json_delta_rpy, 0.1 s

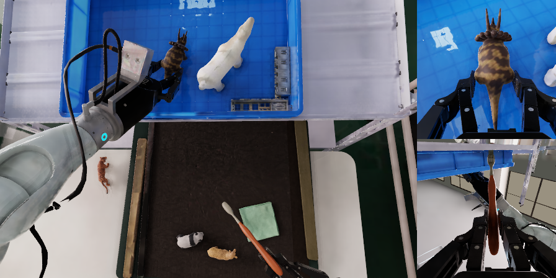R 351 -55 349, 68 73 9, -73 68 -8, 13. L 742 173 351, 76 -25 -60, -35 -93 -7, 47. Camera 446 8 895, 23 11 -97, 7 -99 -10

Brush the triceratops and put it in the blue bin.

{"right": {"grip": 0.00}, "left": {"position": {"x": -0.4, "y": 0.1, "z": -1.4}, "grip": 0.02}}
